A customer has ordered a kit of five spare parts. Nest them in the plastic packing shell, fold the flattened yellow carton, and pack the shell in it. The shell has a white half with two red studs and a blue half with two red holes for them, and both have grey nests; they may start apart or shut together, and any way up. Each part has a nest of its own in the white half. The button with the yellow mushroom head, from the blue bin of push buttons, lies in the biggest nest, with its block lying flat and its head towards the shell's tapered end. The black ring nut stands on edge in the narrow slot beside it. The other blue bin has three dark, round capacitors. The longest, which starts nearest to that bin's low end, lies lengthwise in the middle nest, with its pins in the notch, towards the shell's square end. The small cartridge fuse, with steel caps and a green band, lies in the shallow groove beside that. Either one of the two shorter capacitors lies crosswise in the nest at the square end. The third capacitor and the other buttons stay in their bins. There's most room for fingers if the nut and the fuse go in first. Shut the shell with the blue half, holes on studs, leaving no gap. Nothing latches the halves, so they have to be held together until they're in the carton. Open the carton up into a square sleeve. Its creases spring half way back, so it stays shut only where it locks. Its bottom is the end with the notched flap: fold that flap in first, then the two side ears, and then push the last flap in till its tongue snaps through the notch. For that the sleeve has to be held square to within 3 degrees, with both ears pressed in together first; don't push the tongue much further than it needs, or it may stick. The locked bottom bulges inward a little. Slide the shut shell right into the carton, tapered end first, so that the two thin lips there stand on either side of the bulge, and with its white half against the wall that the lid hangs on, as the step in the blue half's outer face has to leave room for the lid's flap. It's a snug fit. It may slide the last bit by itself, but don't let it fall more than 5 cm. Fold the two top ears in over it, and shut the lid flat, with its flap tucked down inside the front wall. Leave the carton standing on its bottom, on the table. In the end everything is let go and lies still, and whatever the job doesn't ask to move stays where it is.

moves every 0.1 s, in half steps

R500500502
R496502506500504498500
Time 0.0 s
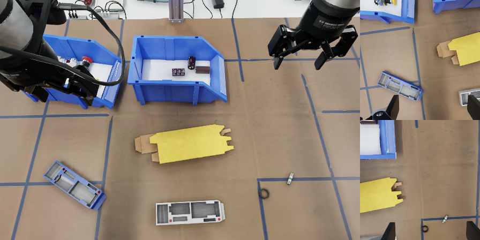C564 R567611339501600497600499497087 L449603313503600507599498489087

R494506514500510498500
R488510526500516496500
R482512538502522494500
R476518548502528492500
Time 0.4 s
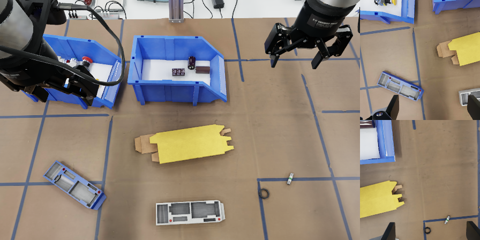C564 R566612341503600496600497491087 L449603313503600507599498489087

R470522558504536490500
R462528568506542488500
R456534576506548486500
R448540582508552486500
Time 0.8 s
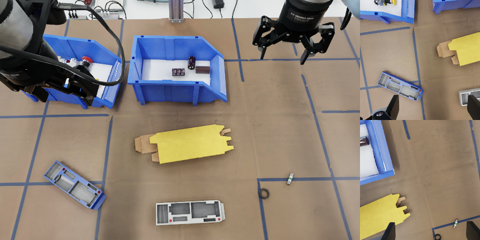C564 R562615349507600497596493475087 L449603313503600507599498489087

R440546586510556484500
R432552590512560484500
R424558592514562484500
R416564594516564484500
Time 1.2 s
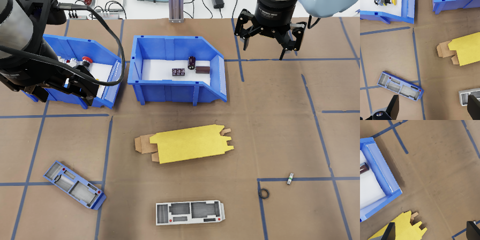C564 R554622359513599499587488452087 L449603313503600507599498489087

R408570594518566484500
R400574592520568486500
R394580588524568486500
R390584582526568486500
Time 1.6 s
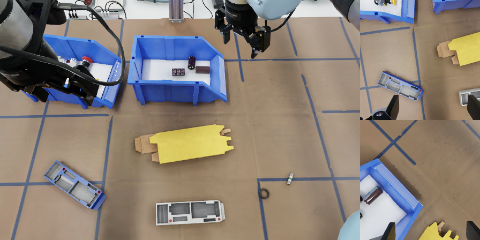C564 R545629369519598501572487431087 L449603313503600507599498489087

R386586578528568488500
R384588572528566490500
R382590564528564492500
R384590558530562492500
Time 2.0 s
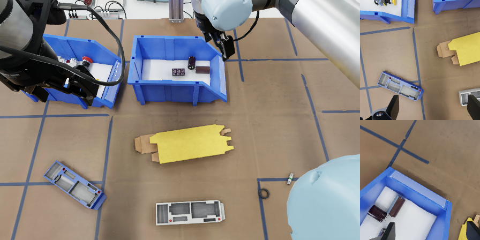C564 R529641379525596507546494411087 L449603313503600507599498489087

R386588550530558494500
R390586544530556494500
R396582536528552496500
R402578530526546498500
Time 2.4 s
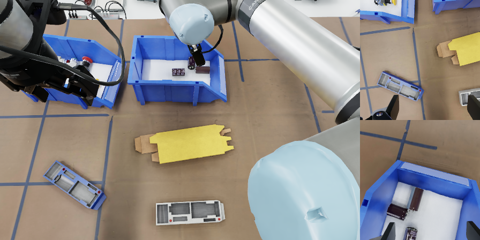C564 R516652384530595512524504403087 L449603313503600507599498489087

R410570524524542498500
R422562518522536500500
R434552514520530500500
R446542510516524500500
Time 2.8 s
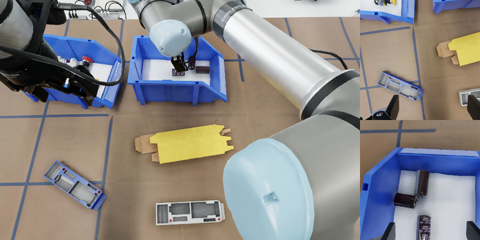C564 R507660386533593515508513401087 L449603313503600507599498489087

R462530508512518500500
R474520506508510500500
R484510504504506500500
R492504502
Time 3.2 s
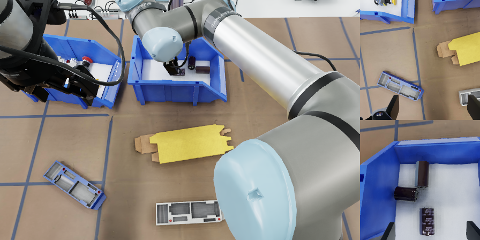C564 R503663387534593517503517401087 L449603313503600507599498489087

R496502502
hold
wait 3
L498502504500498500500
L496506516500492502500
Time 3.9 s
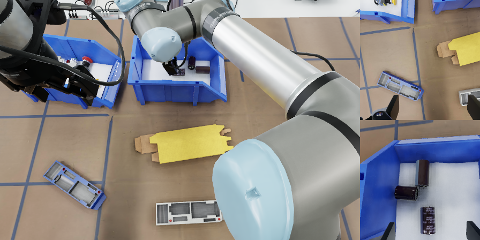C564 R503663387534593517502517402087 L449603313503600507599498489087

L490514534500482502500
L482524556500470504500
L474534578500458506500
L464548598500446508500
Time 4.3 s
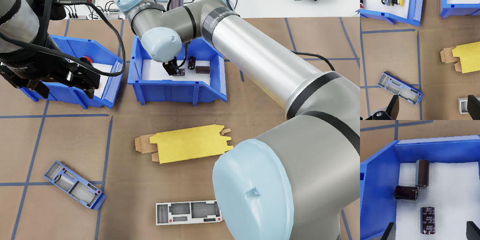C564 R503663387534593517502517402087 L448606319501600507600499500087

L456560616500434508500
L450574632502424510500
L444586642504416510500
L438598650506410512500
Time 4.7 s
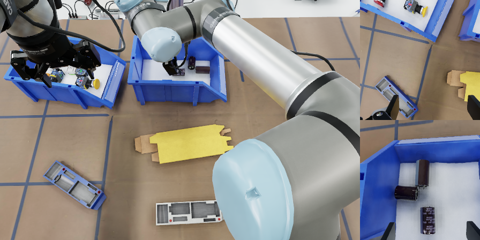C564 R503663387534593517503517402087 L442615334495600507595503530087

L434610654506406512500
L430618654508404514500
L428626650510402514500
L428632644512402514500
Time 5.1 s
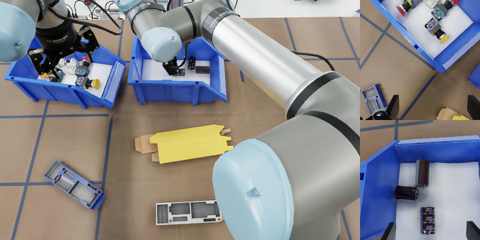C564 R503663387534593517503517402087 L434628352487599506576506564087

L428636634514404514500
L430636624514408512500
L432634612514414512500
L436626600514422510500
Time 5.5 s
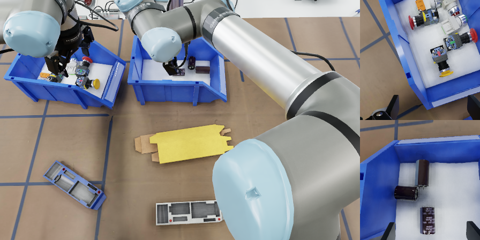C564 R503663387534593517503517401087 L427643366480598505550506587087

L442616584514430510500
L450600570514440510500
L460582554512452508500
L472560540508466506500
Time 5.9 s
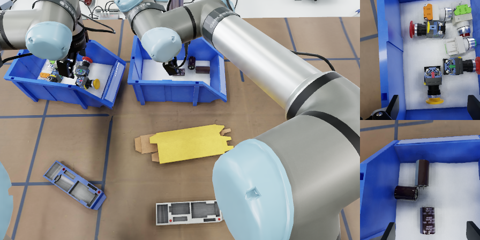C564 R503663387534593517502517401087 L420657376475597504521502598087

L482538526506478504500
L488522516504488502500
L494510508502494500500
L496504504
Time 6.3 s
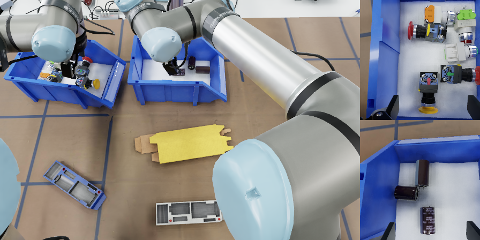C564 R503663387534593517502517402087 L418661378473596504514500599087

hold
hold
hold
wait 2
R500512502500500500460
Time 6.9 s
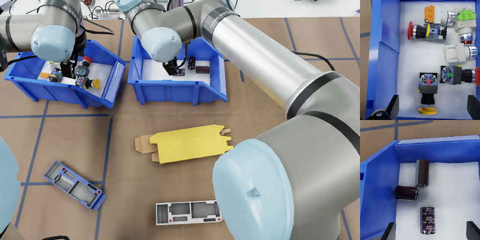C564 R503663387534593517502517402087 L418661378474596504514500599087

R500524504500502500460
R498534506500502500460
R500536504
R500542504500502500469
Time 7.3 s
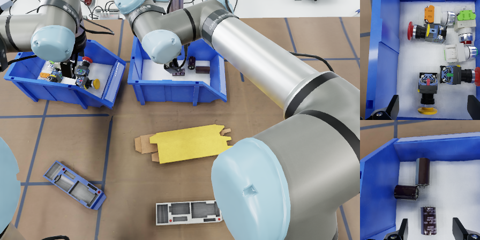C564 R503665388534593517502518402053 L418661379474596504514500599087

R500546506500502500484
R500550506
R500552506
R500550506
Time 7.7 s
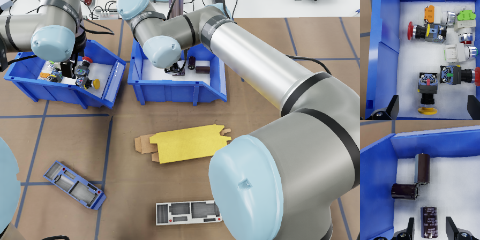C564 R502670389534593517501518402043 L418661379474596504514500599087

R500552506
R500552506
R500552508
R500554508
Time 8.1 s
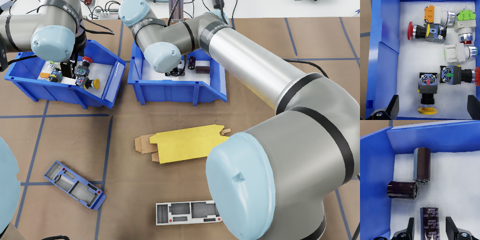C564 R502676390534593517501518402043 L418661379474596504514500599087

R500554508
R500548506
R500538504
R500526502
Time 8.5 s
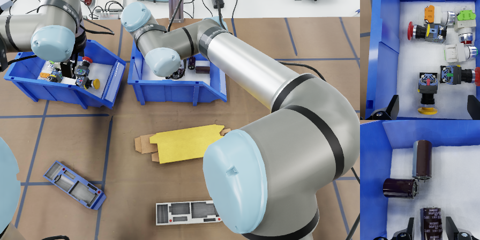C564 R502681391534593517501518402043 L418661378474596504514500599087

R500518500498502498470
R500512498498502498470
R500508498498502500470
hold
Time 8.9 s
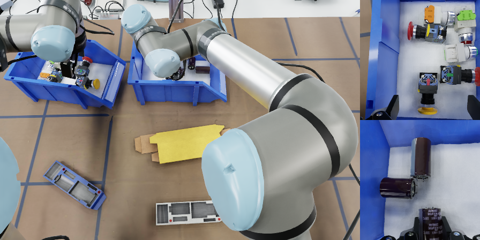C564 R502682391534593516500517402029 L418661378474596504514500599087

R500502500500500500484
R500502500500500500485
R500502500500500500485
R500502500500500500485
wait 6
R500488498
R500478494
R500466492
R500464492
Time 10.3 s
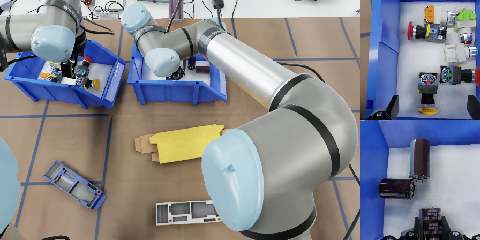C564 R503681390535593516500517401028 L418661378474596504514500599087

R498454494
R498452496
R498448496
R498444496
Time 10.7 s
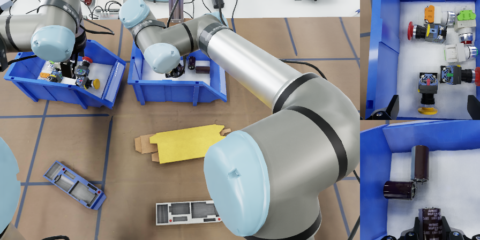C564 R503677389535593516500517401028 L418661378474596504514500599087

R498442496
R498442496
R498452496
R498452498
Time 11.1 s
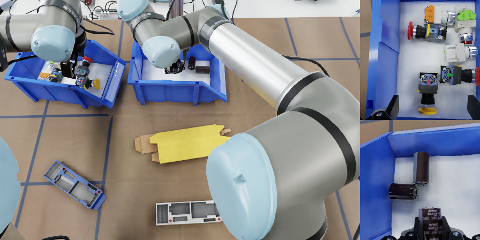C564 R503671389535593516500517401028 L418661378474596504514500599087

R500450498
R500448500
R500444500
R498442500
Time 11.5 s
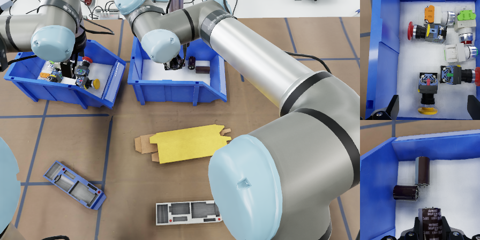C564 R503666389535593516500517401028 L418661378474596504514500599087

R498442500
R498450500
R498450500
R498450500
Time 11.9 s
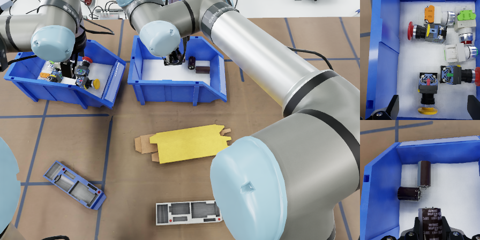C564 R503661389535593516500517401028 L418661378474596504514500599087

R500446500
R500444500
R500442500
R500442500
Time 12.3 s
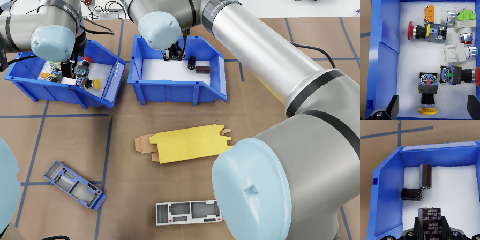C564 R503655389535593516500517401028 L418661378474596504514500599087

R498450500
R498450500
R498448500
R498446500
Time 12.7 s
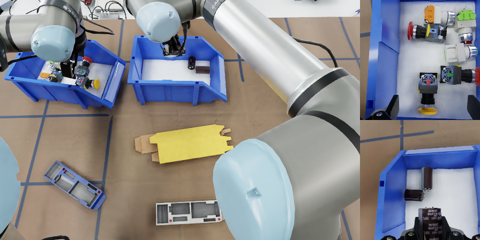C564 R502650389535593516500517401028 L418661378474596504514500599087

R500444500
R500442500
R500442500
R500442500
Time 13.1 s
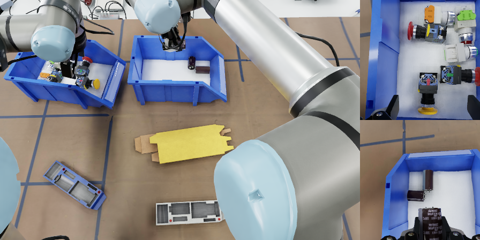C564 R502644389535593516500517401028 L418661378474596504514500599087

R500442500
R500442500
R500454500
R500466500
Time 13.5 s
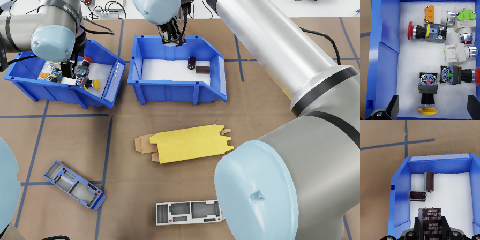C564 R502639389535593516500517401028 L418661378474596504514500599087

R500478498
R500484498
R498490500
R498494500
